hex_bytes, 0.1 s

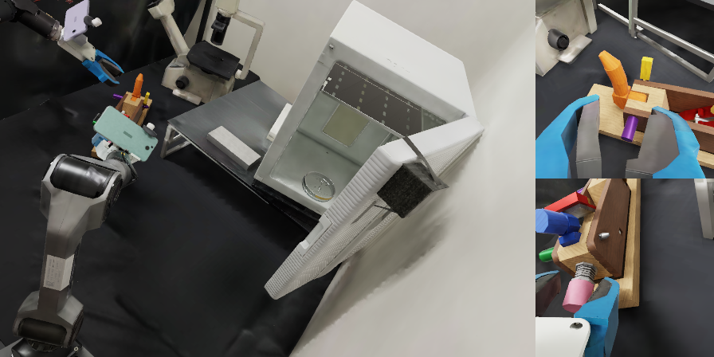R -181 804 820, -21 50 84, 91 42 -2, 49. L -228 727 1046, 83 50 24, 26 2 -96, 45. Camera 867, 26 66 71, 93 -37 0

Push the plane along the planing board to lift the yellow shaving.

8068028098078037EBA9B800800800800800800B12
